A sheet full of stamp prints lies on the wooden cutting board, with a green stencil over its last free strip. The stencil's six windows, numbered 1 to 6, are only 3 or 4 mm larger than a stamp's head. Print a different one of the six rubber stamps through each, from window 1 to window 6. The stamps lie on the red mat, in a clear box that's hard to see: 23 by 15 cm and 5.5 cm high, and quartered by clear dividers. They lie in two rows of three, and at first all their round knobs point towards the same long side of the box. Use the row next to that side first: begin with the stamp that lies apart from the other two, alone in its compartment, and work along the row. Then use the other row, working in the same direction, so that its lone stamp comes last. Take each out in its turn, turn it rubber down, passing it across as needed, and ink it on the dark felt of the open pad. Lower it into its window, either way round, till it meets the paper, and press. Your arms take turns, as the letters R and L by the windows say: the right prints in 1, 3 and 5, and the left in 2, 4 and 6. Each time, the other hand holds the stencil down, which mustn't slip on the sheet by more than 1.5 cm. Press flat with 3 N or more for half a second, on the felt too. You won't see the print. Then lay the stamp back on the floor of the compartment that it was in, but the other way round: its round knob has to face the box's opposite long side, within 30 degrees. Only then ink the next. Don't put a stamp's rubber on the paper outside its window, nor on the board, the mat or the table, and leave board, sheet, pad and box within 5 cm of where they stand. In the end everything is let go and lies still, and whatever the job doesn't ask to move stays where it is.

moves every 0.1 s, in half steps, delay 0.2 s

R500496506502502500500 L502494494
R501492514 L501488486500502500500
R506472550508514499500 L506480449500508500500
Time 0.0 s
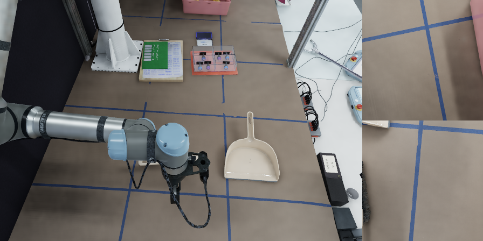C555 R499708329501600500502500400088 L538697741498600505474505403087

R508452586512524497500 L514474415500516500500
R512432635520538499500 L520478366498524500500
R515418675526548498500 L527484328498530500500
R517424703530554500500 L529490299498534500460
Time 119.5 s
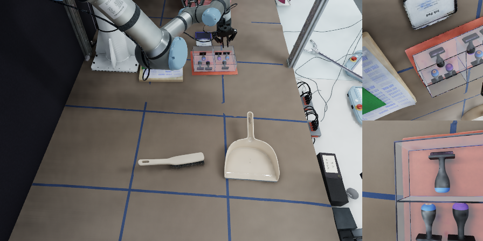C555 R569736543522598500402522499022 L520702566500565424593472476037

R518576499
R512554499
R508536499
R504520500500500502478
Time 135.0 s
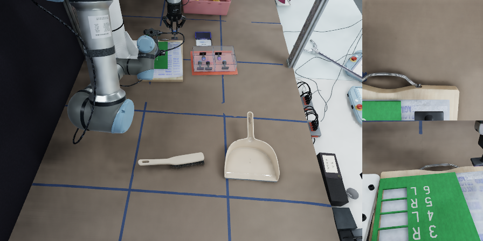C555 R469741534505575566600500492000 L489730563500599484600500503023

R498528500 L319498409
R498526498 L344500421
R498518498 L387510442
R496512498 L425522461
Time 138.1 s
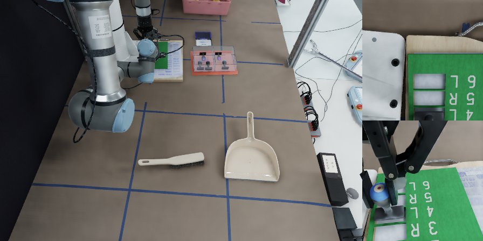C555 R469745535506574567600500492000 L456737547500599484600500503023

R496508496
R496508496
R496508496
R496508496
R496508496
R496508496
R496508496
R496508496
R496508496
R496508496 L500500498
R496508496 L500502498
R496508496 L500506500
R496508496 L500508502
R496508496 L500508502
R496508496 L500508504
R496508496 L500508504
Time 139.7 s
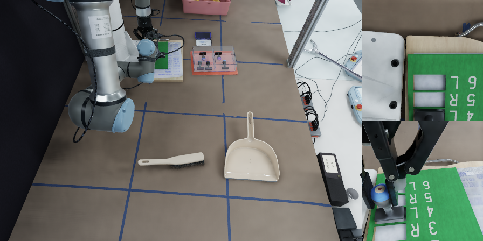C555 R469745535506574567600500492000 L456737547500599484600500503023

R496508496 L500506504
R496508496 L500506504
R496508496 L500506504
R496508496 L500506504
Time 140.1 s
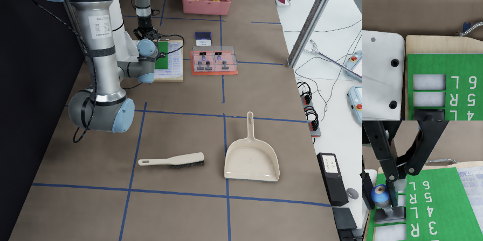C555 R469745535506574567600500492000 L456737547500599483600500503023

R496508496 L500506504
R496508496 L500506504
R496508496 L500506504
R496508496 L500506504
R496508496 L500506504
R496508496 L500506504
R496508496 L500506504
R496508496 L500506504
R496508496 L500502502
R496508496 L500498500
R498502498 L500476500
R500498500 L502454500
R500478500 L518442501496498498490
R500456500 L536436497490498499490
R514446497500500500500 L582436498476498498490
R530438496502500498500 L624440499464498497490
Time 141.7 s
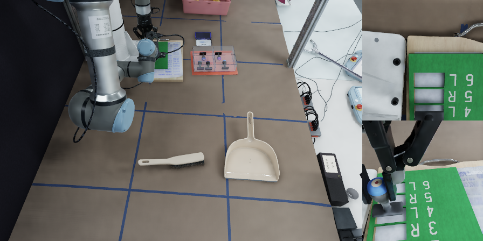C555 R469744534505575566600500492000 L457732546501599483600500503023

R570432491506500494529 L666438496450496496490
R605424486507498491529 L694436496440496496490
R645412481509498487529 L714436496433496495490
R673400479511498485529 L725434499429496495490
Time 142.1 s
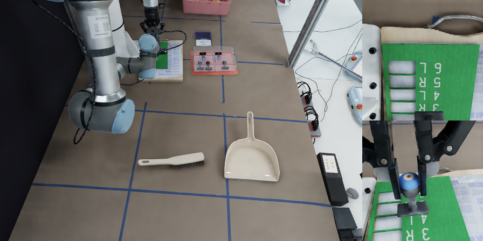C555 R474737534506574567600499492000 L472725546502594467600500505023

R691390476511498483519 L725434501429498495490
R701390473511498483500 L723434504429498495490
R689396474511500483500 L693442506440498496490
R673404477509500485500 L665450506450498498490
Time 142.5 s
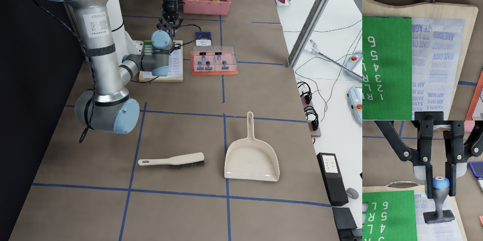C555 R495725531510570570599493493029 L498717544504581441600500507023

R631426482507500487500 L615464506466498499490
R595446487505500492500 L577476504478500500490
R558466492504500494500 L544486505488500499490
R532480496 L524492502494500498490
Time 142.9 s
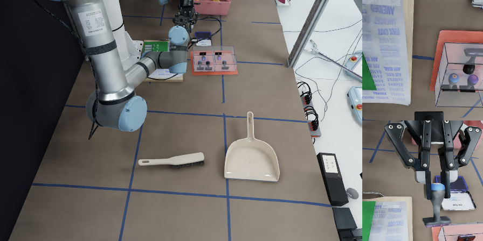C555 R515714529514567573599488492029 L516712545506568426600500508023

R516490497 L512496501
R508494499 L508498501
R504496500 L506500502
L504500502
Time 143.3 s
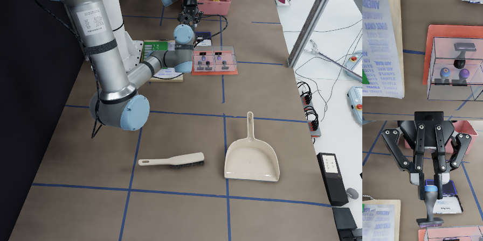C555 R518712528515566573599486492029 L519711545506566425600500508023

L504500500
hold
hold
hold
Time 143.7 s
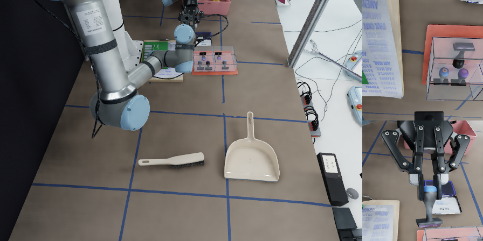C555 R519712528515566573599486492029 L519711545506565425600500508023

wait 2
R498496504
R499492510
R498482528
R497472546498500500500
R501484564
R504500576
R506520576
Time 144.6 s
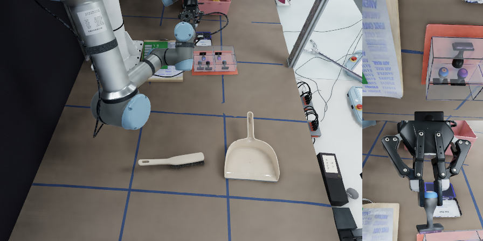C555 R519710532515566573599486492029 L519711545506566425600500508023

R509538574
R508538558
R507532544
R504522528500500500471
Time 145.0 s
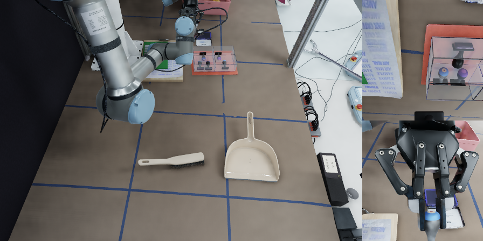C555 R520712540515567573599486492029 L519711545506566425600500508023

R501514516500500500471
R499508508500500500471
R498506504
R498504502500500500481
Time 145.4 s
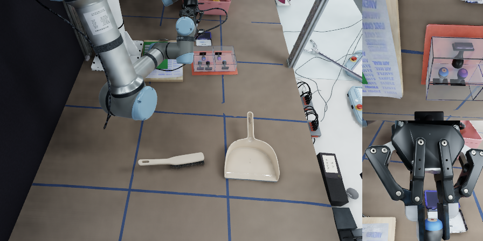C555 R520714543515567573599486492019 L519711545506566425600500508023

R500502502500500500486
R500502502500500500486
R500502500500500500486
hold
L498498498498500500515
L498498498498500500515
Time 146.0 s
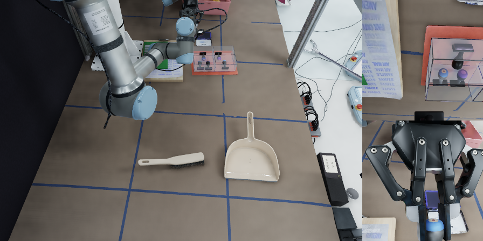C555 R520715544515567573599486492014 L520711545506566425600500508023

L498494504498500500515
L499488508498500500515
L498472530500500500512
L498456552
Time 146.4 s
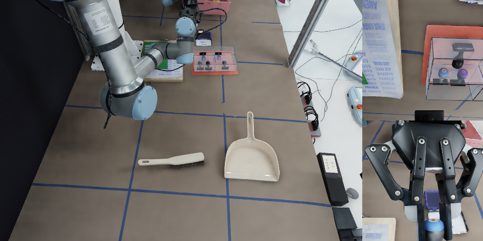C555 R520715544515567573599486492014 L519711545506565424600500508038

R506502500496500500490 L505448572510498495500
R512504499492500501490 L510444583520494493500
R546514495476500498490 L531464590550488476500
R579524490462502497490 L549484591580480464500
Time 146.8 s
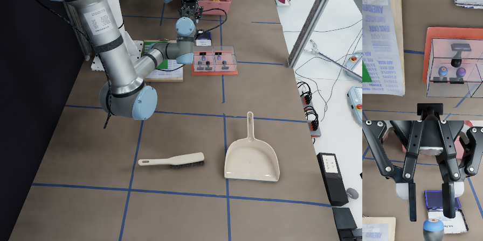C555 R520715544515567572599486492014 L519706551507566426600499508038

R627540485440504496490 L567504593606474448500
R665554480421504496490 L577516599628472438500
R691562476410506497490 L571518589628496434500
R706564471401506495490 L564514581626520435500
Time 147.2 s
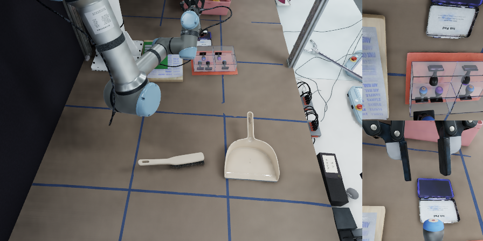C555 R531719543517579559598483494014 L525704560523584450597481514038

R696560471403506495490 L547506565618566441500
R684552470410506497490 L529498544607606454500
R641538476430504497490 L514496527600636469500
R603524482448502498490 L507496514595654479500
